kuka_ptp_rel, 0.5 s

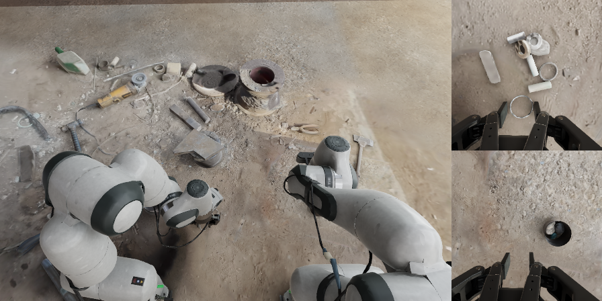R joints 2 -27 -2 -164 0 135 -1, 333 -300 173, -3 3 -100, 0 -100 -3, 35. L joints -7 9 -25 -164 26 170 -57, 259 103 15, -2 2 -100, 0 -100 -2, 48. Camera -95 -26 1170, 53 4 -85, 4 -100 -2

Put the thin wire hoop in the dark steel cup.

R: GRIP(34.6)
L: PTP_REL {A1 -1.32, A2 0.89, A3 1.80, A4 0.30, A5 2.03, A6 0.55, A7 -1.53}
L: GRIP(48.5)
